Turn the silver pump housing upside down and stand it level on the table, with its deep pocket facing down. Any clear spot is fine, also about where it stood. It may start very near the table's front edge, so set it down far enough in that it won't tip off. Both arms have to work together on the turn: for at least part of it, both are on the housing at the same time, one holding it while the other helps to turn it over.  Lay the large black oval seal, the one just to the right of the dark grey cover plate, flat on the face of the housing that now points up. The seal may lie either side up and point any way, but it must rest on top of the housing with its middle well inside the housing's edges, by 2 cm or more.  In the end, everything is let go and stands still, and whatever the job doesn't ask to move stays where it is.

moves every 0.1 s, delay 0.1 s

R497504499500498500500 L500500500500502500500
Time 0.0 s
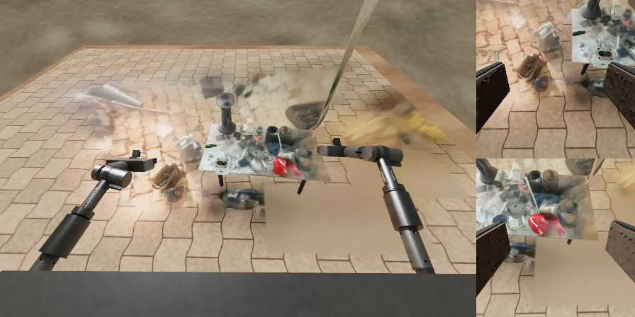C548 R603666411501569573600502497078e606625265 L390670400501566575600502497078e382627252 E500548

R496506499501497500500 L500502500499504501500
R495509498501497500494 L499502499498504502500
R494510497500497501494 L499501500498505501500
R493509497500496501500 L500501500499505501500
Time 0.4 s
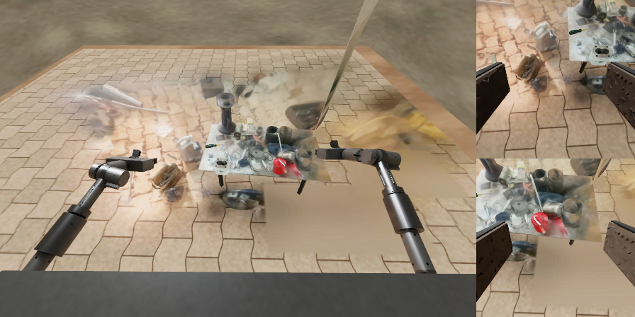C548 R600670410497568573600502503073e607625263 L391670400506567574599503490078e379626252 E500548

R494509498501496500500 L499501500499505502500
R495509498501497500500 L499502500499505501500
R495508498500497500494 L499501500499504501500
R494509498500496500494 L499501500499505502500
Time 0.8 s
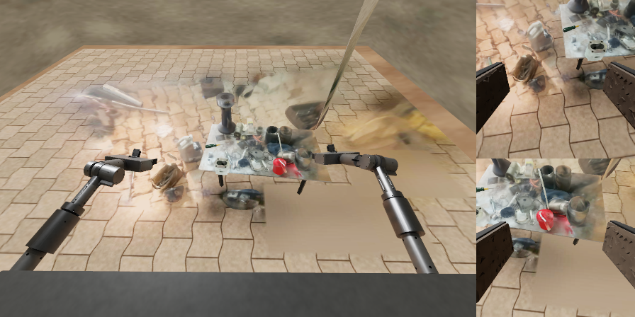C548 R597674409492568573600502509069e609626262 L391670400510568573598505483078e373624254 E500548

R494509498500496501500 L500501500499505501500
R494510497500496501500 L499501500499505501500
R494509498501496500500 L499501500498505502500
R493510498501496500500 L499501500498505502500
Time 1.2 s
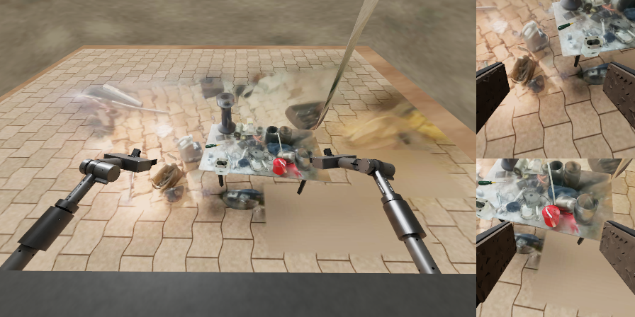C548 R594679407487568572599502516068e611625261 L391670399514570570597506475078e369623255 E500548

R496506499 L499501501500503501500
R496505499500498501494 L499501501500503500500
R494508498500496500494 L500501500499505501500
R494509498501496500500 L500501500499505502500
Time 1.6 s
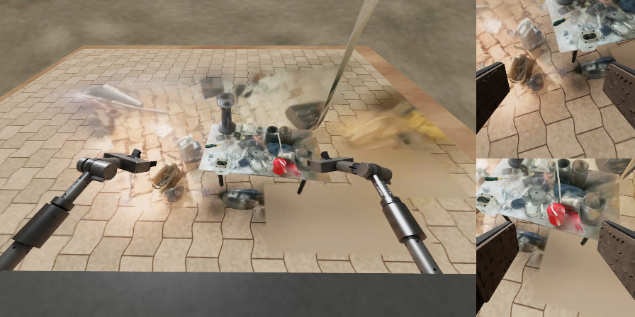C548 R592683406483568571598502522063e612625261 L391670399517571568595508468078e365621257 E500548

R494509498501496501500 L499501501499505502500
R494510498500496501500 L499501501498505501500
R493510498500496500500 L499500501499505501500
R496505499 L500500501500503501500
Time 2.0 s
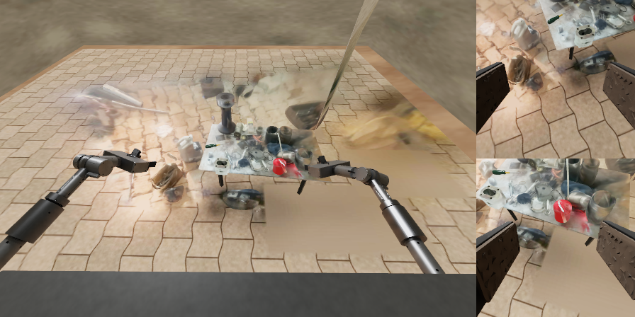C548 R589689404478568570596502528062e614625261 L391670399521573565591509460078e361619259 E500548

R496505500501498501494 L502502500499503501500
R494508499501496501494 L504504499499505501500
R493509498500496500500 L504503499499505501500
R493509498500496500500 L503504498499505501500
